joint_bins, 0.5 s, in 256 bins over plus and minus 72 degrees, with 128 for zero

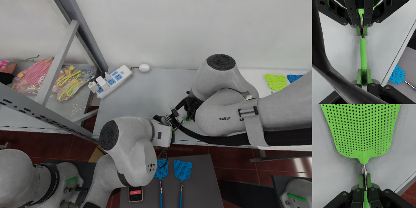R joints 56 21 -2 -133 14 152 99, 294 -50 27, -9 5 -99, -82 -57 4, 9. L joints 24 -69 -108 -148 -131 136 69, 234 35 37, 30 -48 -83, -82 -57 3, 12. Camera 66 71 654, 42 6 -91, 7 -100 -3

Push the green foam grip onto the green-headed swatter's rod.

125 127 127 126 129 128 124 1 124 128 124 124 121 128 130 1
